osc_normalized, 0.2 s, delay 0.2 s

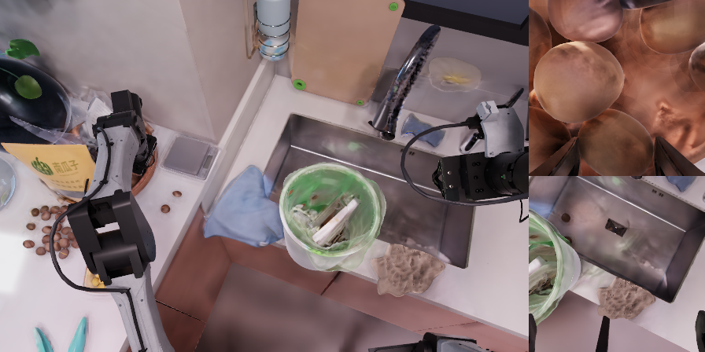R 283 -295 315, 45 -1 -89, 2 -100 2, 98. L 532 353 47, 22 25 -94, 92 -39 11, 45. Camera 54 56 842, 45 -3 -89, -10 -99 -2

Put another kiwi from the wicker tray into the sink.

[0.000, 0.000, 0.000, 0.000, 0.000, 0.000, -1.00, 0.000, 0.004, -0.002, -0.003, 0.002, 0.001, -0.10]
